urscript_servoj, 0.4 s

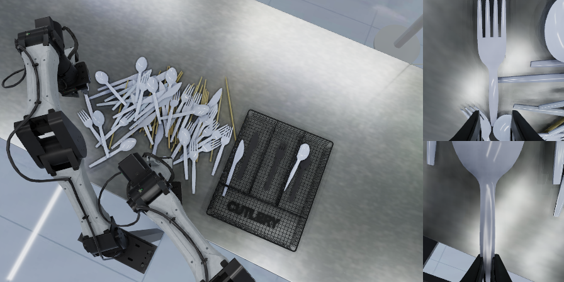R joints 67 124 104 -70 0 37, 168 156 67, 1 2 -100, 49 -87 -1, 8. L joints 41 138 127 -85 0 -4, 335 517 60, -8 -8 -99, 70 -71 0, 25. Camera 166 18 1002, 21 10 -97, 43 -90 0
servoj([1.1613, 2.1575, 1.8203, -1.2174, -0.0010, 0.6449]) # right
rq_move(233) # right
servoj([0.7086, 2.4077, 2.2096, -1.4844, 0.0071, -0.0632]) # left
rq_move(190) # left

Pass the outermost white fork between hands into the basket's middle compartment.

servoj([0.8815, 1.9133, 1.6135, -1.2852, -0.0062, 0.5481]) # right
rq_move(255) # right
rq_move(192) # left
